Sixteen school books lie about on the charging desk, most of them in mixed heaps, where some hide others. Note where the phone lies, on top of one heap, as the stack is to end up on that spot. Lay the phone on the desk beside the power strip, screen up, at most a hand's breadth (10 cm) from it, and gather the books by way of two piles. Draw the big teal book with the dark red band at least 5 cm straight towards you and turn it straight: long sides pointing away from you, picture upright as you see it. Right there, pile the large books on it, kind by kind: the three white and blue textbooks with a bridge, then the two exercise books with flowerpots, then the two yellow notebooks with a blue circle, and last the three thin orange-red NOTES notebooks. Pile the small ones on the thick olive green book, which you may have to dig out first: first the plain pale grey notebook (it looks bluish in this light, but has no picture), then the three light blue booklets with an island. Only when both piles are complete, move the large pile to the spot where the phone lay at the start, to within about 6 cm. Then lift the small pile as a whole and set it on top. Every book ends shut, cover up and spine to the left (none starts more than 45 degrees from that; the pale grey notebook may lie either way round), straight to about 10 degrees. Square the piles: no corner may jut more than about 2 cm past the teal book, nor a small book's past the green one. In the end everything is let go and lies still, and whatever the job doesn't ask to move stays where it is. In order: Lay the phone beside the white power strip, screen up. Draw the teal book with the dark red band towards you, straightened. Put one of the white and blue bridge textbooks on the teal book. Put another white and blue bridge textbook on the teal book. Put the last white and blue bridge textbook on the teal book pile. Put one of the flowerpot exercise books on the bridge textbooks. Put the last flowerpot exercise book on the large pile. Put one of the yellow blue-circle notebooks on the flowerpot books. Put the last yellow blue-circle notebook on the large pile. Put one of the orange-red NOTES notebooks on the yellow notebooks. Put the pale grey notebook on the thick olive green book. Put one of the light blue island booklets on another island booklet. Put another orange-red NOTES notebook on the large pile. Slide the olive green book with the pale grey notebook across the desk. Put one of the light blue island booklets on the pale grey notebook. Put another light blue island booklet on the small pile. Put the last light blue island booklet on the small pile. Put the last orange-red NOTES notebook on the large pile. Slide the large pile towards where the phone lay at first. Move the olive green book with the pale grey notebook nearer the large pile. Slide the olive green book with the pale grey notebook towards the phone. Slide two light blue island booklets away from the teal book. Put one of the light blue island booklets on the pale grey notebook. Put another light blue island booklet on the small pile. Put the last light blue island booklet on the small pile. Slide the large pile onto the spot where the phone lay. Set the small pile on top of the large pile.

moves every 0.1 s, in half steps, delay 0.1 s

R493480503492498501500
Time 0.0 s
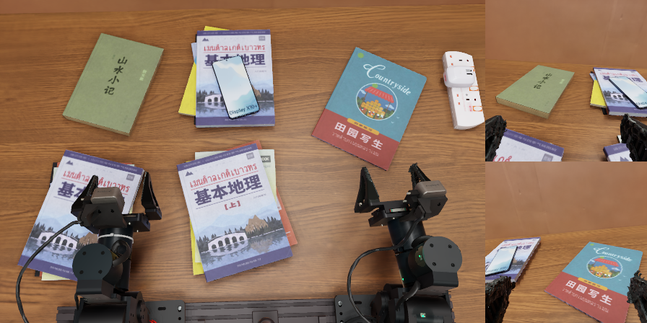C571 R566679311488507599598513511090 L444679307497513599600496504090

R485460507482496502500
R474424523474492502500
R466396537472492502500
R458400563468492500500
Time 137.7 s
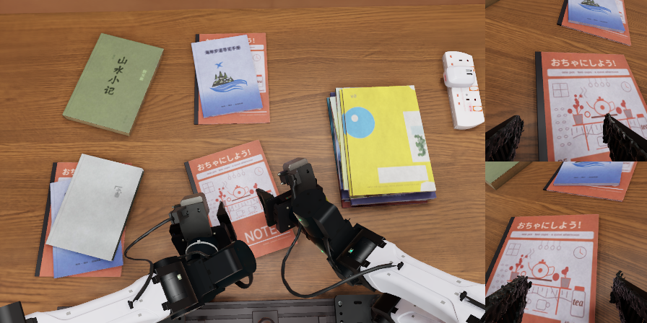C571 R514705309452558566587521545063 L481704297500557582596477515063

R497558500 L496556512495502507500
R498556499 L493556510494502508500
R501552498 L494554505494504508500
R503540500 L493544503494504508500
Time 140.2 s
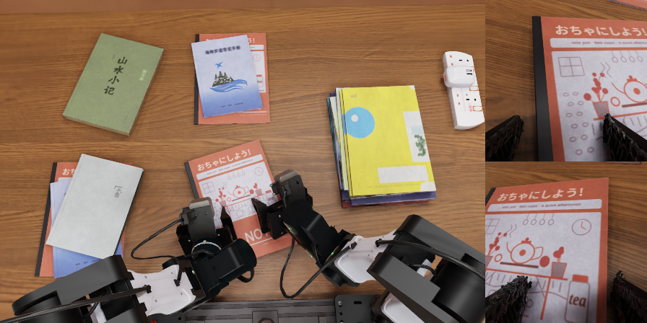C571 R511721307451559565586521546063 L482720298498560580598484515063

R465490483495486511500 L546488498499504480500
R458486480492482514500 L553486501499506477500
R450482474490478517500 L563482501498506474500
R439478469491474520500 L570478501498508472500
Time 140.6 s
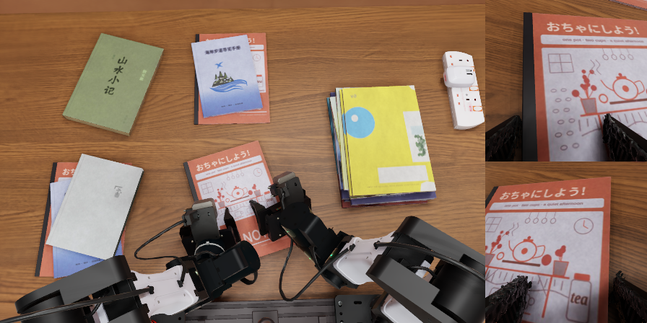C571 R511721306451559565586521546063 L482720298499560580597483515063

R438472471491474520500 L572472502499508470500
R439468472491474520500 L574466503498510472500
R435456474492474521500 L575456504499510470500
R434448475494474523500 L577446505500510468500
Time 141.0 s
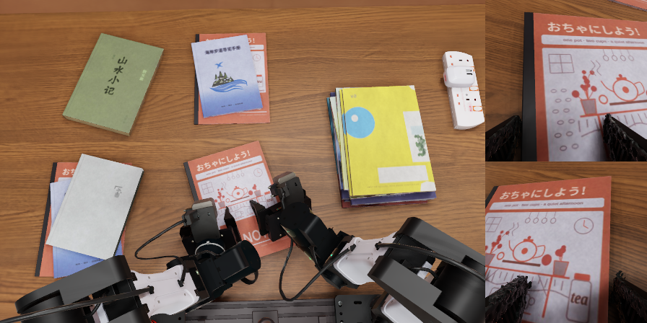C571 R512721306452560564587521546064 L483720298499561579597483515063

R432436479495474524500 L573438508503508468500
R429426482499474526500 L570434508504508471500
R427414485500474527500 L569430507504508471500
R427410485500474527500 L566426507505506472500
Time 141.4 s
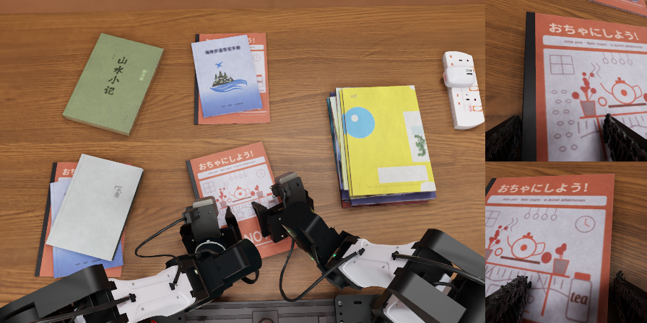C571 R512717305453562563587521545064 L483715298499562579597482515063

R429406486500474527500 L566422507505506472500
R432404486500474527500 L566420507505506472500
R435402488502474528500 L569418510505508472500
R439400489502474528500 L572416509505508472500
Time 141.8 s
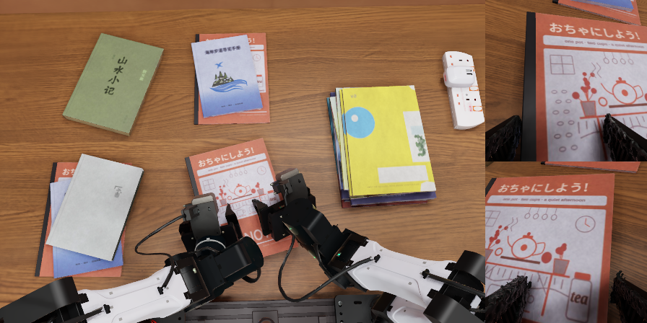C571 R513711305453562563587521545064 L484709298499562579597482515063

R448400490500474527500 L578414511505510472500
R453400491500474527500 L580412512505510472500
R462400495503474527500 L587414515505510472500
R470400498503472527500 L593416517504512473500
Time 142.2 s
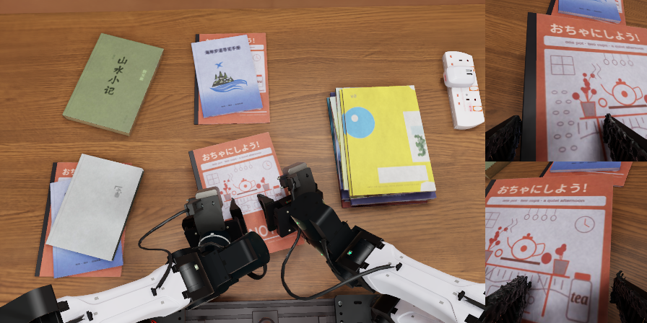C571 R516705307454562564588522543064 L487703300500561579597481515063

R480404501503472524500 L603422521503514475500
R484406501503472524500 L607430522501516478500
R486410500505470523500 L607436519498518482500
R486412500505468523500 L607438519498518482500
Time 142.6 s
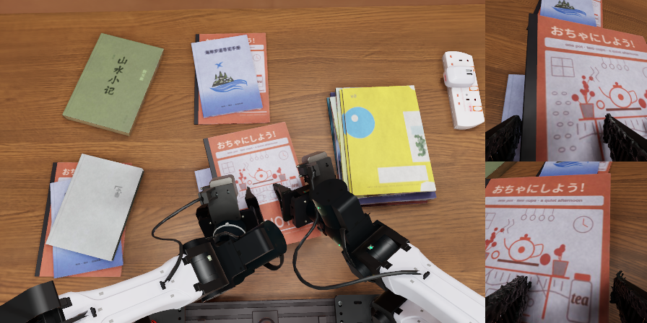C571 R525699310457562566590522538064 L496695304503560580597478513063

R486414500507468522500 L605442518498518482500
R484416498507466522500 L603444517497518480500
R484418498508466523500 L602446515495518482500
R484420498508466523500 L602448515495520482500
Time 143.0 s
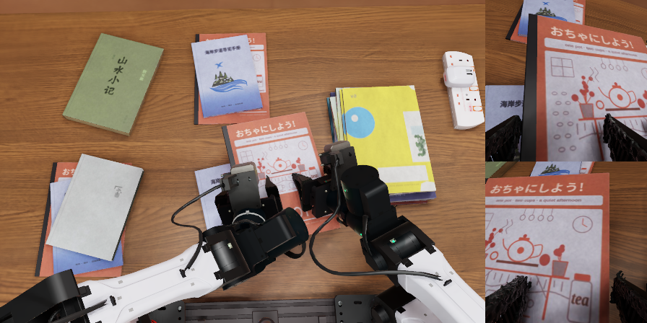C571 R536694315459562567591522535064 L506690309505559580597478510063

R484424498509466521500 L601452513495520482500
R484426498509466521500 L600456512495520482500
R486432500509466521500 L602460511495520482500
R484434501509466521500 L602462511495520482500
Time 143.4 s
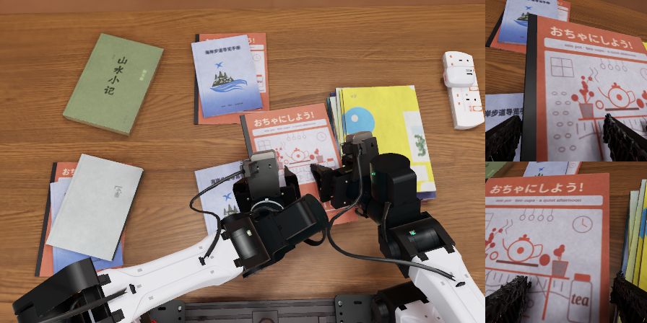C571 R544691318461562568592523532064 L515687313508559580597477507063

R486440502511468520500 L602466511494520484500
R487444505511468520500 L604470512496520485500
R491450506509468521500 L608474510494520484500
R493454507509468521500 L608476510494520484500
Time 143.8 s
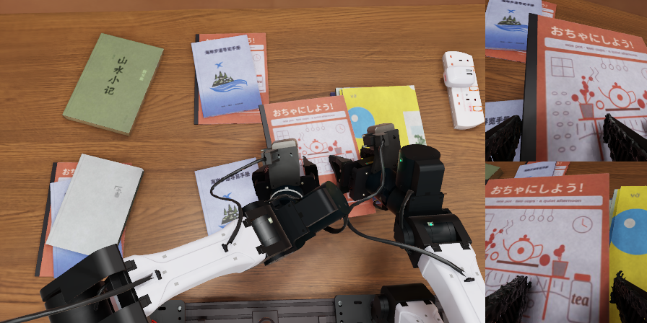C571 R554690321463561570593523529064 L524686317510559580597478504063

R495454511512468521500 L611474510495522482500
R498454513513470519500 L612474511495522482500
R501454516513470519500 L616474513497522483500
R506454519515472518500 L617474514497522483500
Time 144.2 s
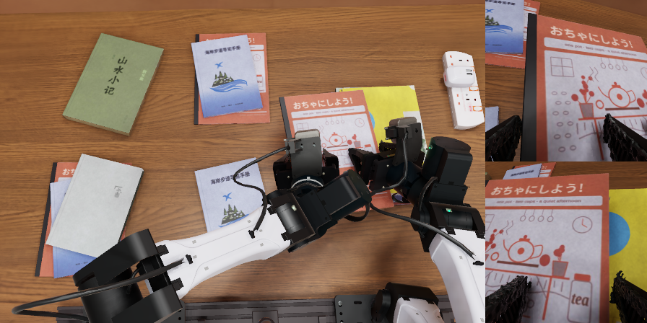C571 R564691325465561571594523526064 L534686322513559580598478501063

R505454521515472518500 L617474511496522485500
R505456521515474518500 L615474510496522485500
R502456518515474518500 L612474508496522485500
R502458518515474518500 L610476504494522484500
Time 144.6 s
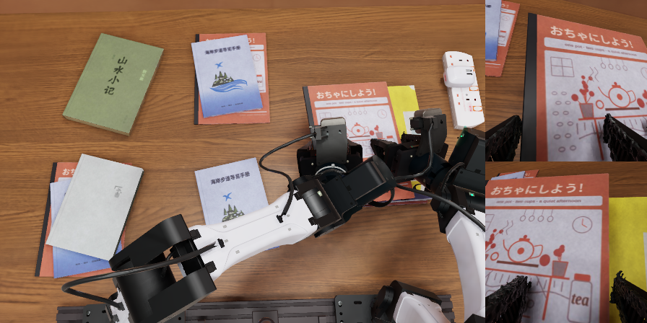C571 R574690329467561573595523524064 L544686327515559580597478498063

R499460519515474518500 L608476503494522484500
R498462520515474518500 L606478502496522485500
R499470522515476518500 L606488502496522485500
R503480524515478518500 L608496500495522487500
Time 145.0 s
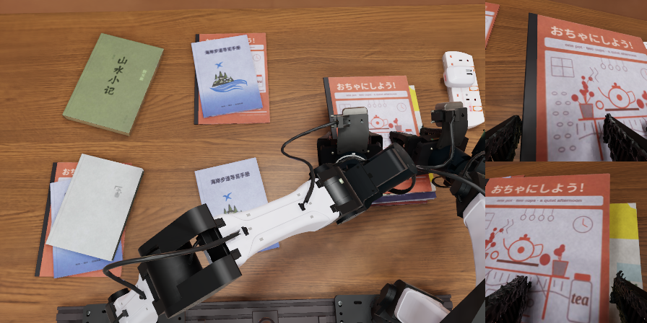C571 R585691333470561573595522521064 L555686332518558579597477495063

R495504518512478518500 L600514497495522487500
R487518515513478516500 L591528493495520487500
R470524508513476516500 L572536485495518487500
R460526498510478517500 L558538480495516489500
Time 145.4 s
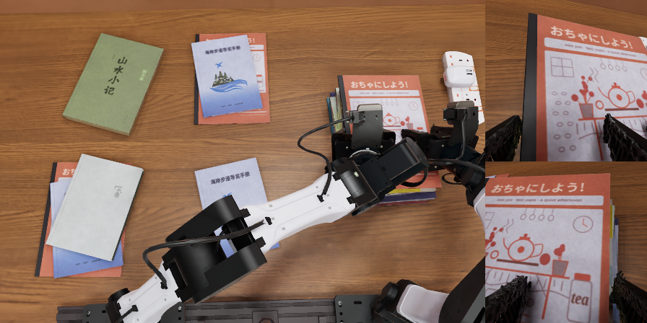C571 R591697336471560575596521521064 L561693335520559579597477493063

R451526490505478521500 L547534475494516491500
R448522487504478522500 L541536470493516493500
R446514489505478521500 L540532467490516493500
R446506489506478519500 L542528468490516493500
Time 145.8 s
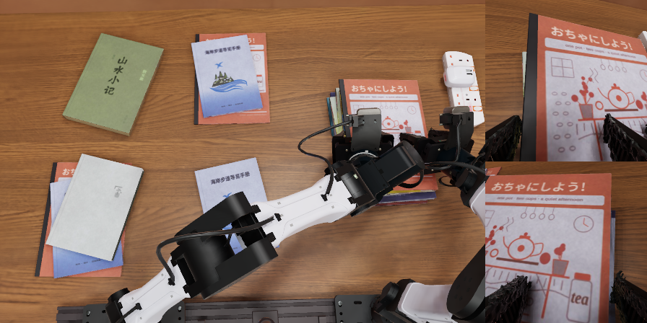C571 R591704336471561574596522520064 L561698336519559579597478493063

R462496495508482513500 L528522474495512497500
R476494500507488507500 L515520482497508500500
R490494500505492503500 L502518487499504504500
R503494500503496500500 L490516493500500507500
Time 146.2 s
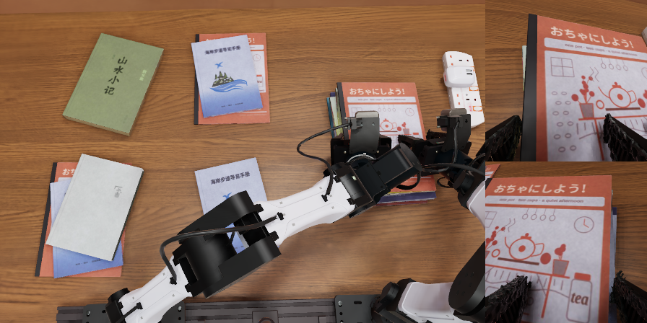C571 R591704336471560574596520521064 L561701335520559578597479492063

R516486509507496497500 L483512493500500507500
R528476515511496495500 L477502491
R538452527519496491500 L478484489
R539426535525494488500 L483456493504500498500
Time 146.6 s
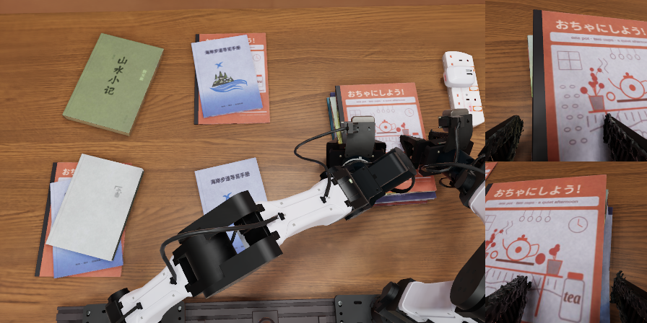C571 R594704337473560575596517521064 L559704334518561577598482491063

R531402536529492486500 L494424498506500492500
R522382535530492485500 L502396504506500487500
R494404498506494502500 L499388502506500492500
R471432465482496519500 L496386499502500497500
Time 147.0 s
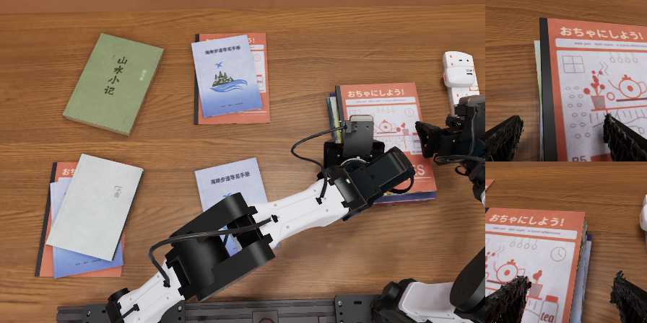C571 R597693338473559576596515522064 L556697333517562577598484491063

R476454471486496517500 L500404500
R492456497504496505500 L506422502505498489500
R500458507510496500500 L508442503505498489500
R498462506510496500500 L503452502506498492500
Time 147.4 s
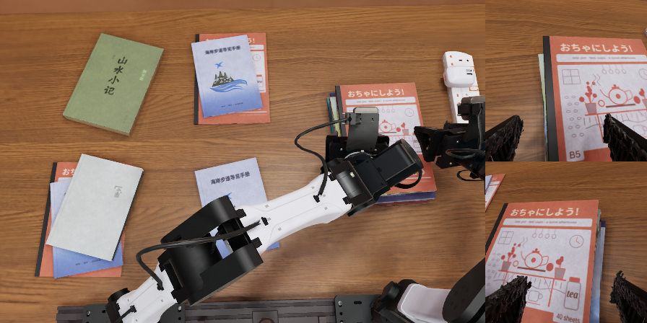C571 R595693335470563572595521521064 L556693333517562577598485491063

R500460507510496500500 L506450502504498491500
R500460507510496500500 L505452503504498491500
R501466506510496500500 L505454503504498491500
R499480502507496500500 L503466502505498493500
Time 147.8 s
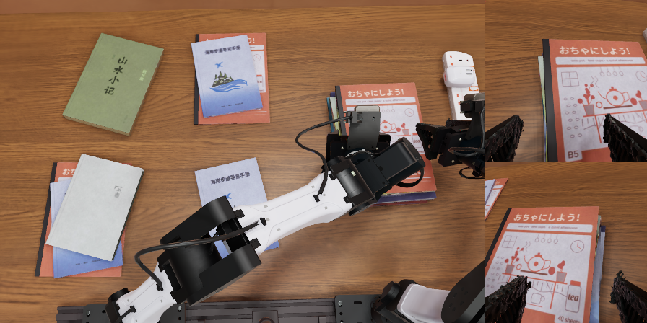C571 R595689336470560574595520522064 L557689333518561577598483491063

R498494499 L500482500
hold
L498504499
L500504500
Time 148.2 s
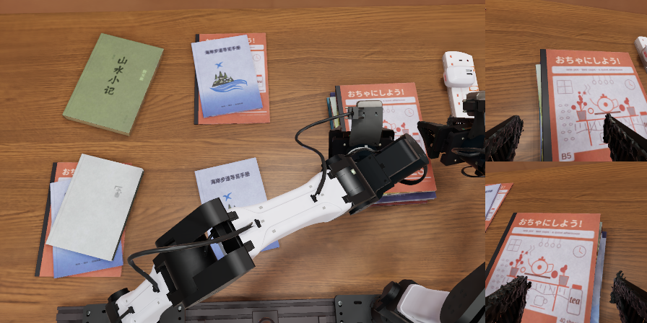C571 R594688336468559574595521524064 L557686334519560578598481491063

hold
L501504498
L501504498
L501504498
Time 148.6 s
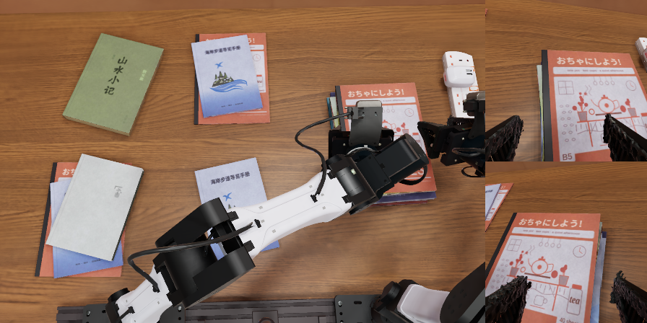C571 R595688336468559574595520524064 L556686334518559578598481492063

L502504497
L501504498
L501504498
R476502495500502500473 L476506495500502500473
R452502488500502500473 L453506491500502500473
R416506477497502500487 L415510482499502502487
R390520469492502504500 L391506482
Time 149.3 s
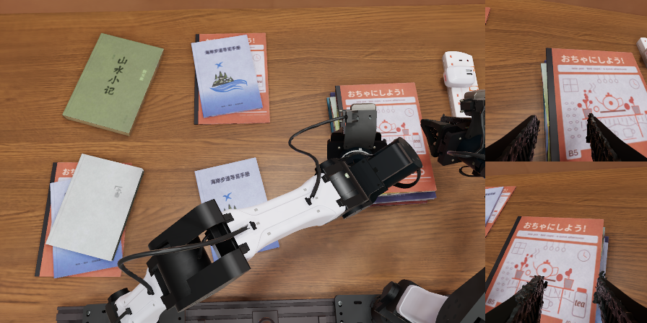C571 R589685335469557576595517526038 L551686332519558579598480492037

R381526465486506510500 L372508483496506502500
R379530463479512512500 L369512481494512501500
R382530463476516513500 L370518477494518501500
R386532464474520513500 L373522472493522503500
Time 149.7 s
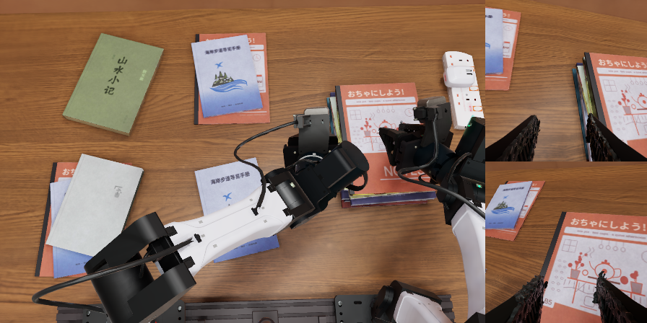C571 R565684330463558572593521530038 L529684330521557580597476492037

R391534464472522512500 L377528467492524501500
R393538464470524511500 L379528466492526501500
R396540463469526510500 L383528464492526501500
R401538464470528508500 L386528464493528500500
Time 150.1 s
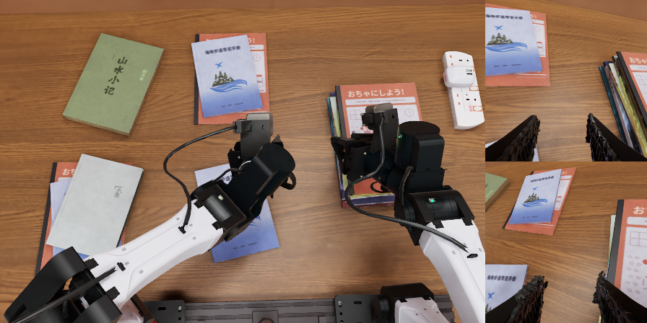C571 R541685324459564565591530529038 L506685327525558578596474488037

R401530470473528508500 L392528463494530498500
R400522478477528508500 L394528459492532497500
R397514483480528508500 L401528457492536497500
R394512484481526506500 L403530454492538497500
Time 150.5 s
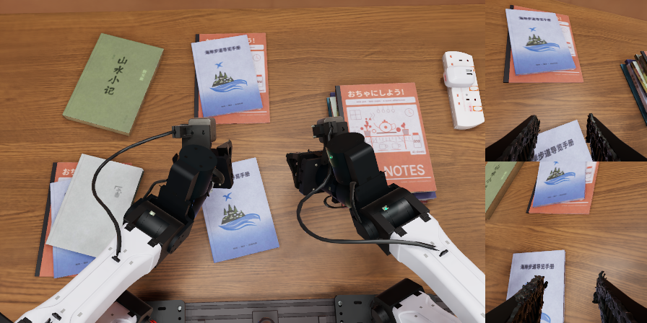C571 R520688317457570557590537522038 L482685324530557576594470485037

R392512483481526506500 L409530453493540495500
R389512483483524507500 L414528452495544494500
R386512481484524508500 L420522451496546492500
R385512480483522507500 L423518453500548490500
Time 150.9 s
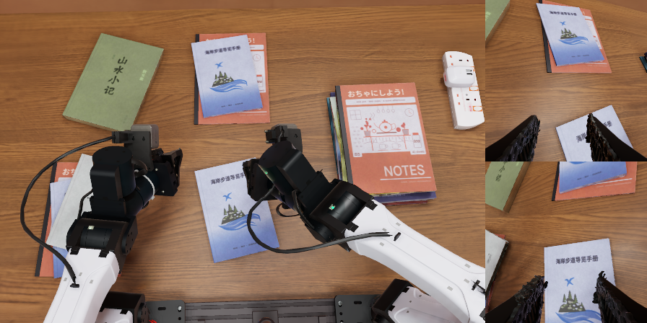C571 R499688312457574551589542515038 L459688319534562571593467484037

R390512479483520507500 L430502460508548489500
R393512481485520507500 L431484476517546490500
R399514480487518505500 L434474485524544490500
R402516480487516505500 L433472492527540492500
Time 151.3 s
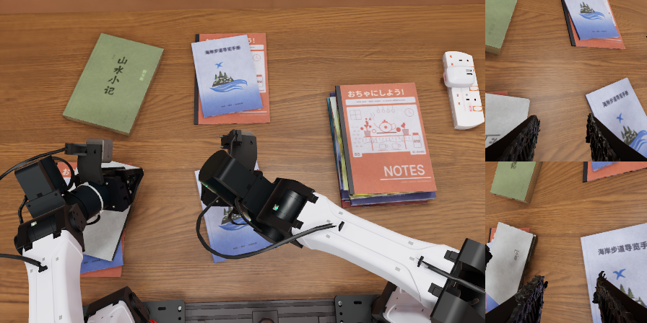C571 R477688307455577545588548506038 L440691311547565560588457478037

R403518481487514505500 L426474494530536496500
R402518480489514505500 L416476497532532500500
R392520475487512505500 L402482497533530501500
R385522472487512505500 L390486496530528502500
